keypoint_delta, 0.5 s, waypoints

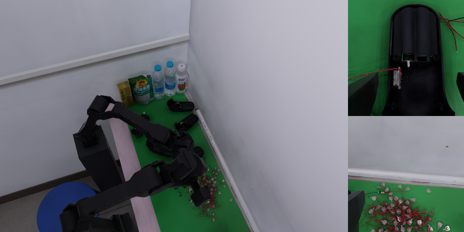R 108 888 343, 70 64 31, 41 -1 -91, 86. L 59 1107 527, 46 86 22, 42 1 -91, 65. Camera 1166, 1 83 55, 100 -1 0

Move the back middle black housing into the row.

R500500500500500500500500500 L487476494
